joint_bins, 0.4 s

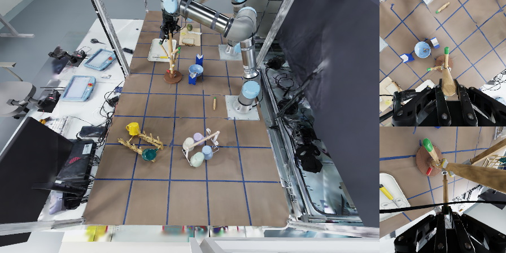R joints 98 -73 94 -144 -69 205, 674 -49 287, 46 43 -78, 6 86 51, 14. L joints -109 -116 -51 -103 91 202, 591 33 382, 0 1 -100, 64 77 1, 35. Camera 447 1137 1015, -2 -49 -87, -100 -1 3

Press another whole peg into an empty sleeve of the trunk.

129 128 130 126 128 129 1 128 128 128 128 128 128 0
